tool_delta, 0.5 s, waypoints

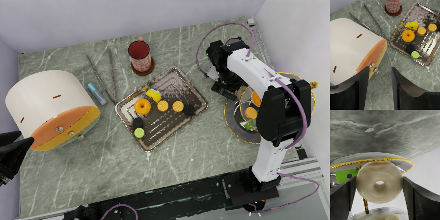R 310 701 264, 46 89 -8, 55 -21 81, 68. L -306 386 42, 32 42 85, 93 0 -36, 34. Camera 761, 0 97 26, 100 0 0

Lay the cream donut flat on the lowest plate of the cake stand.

R490501509496502499493 L500500500500500500501
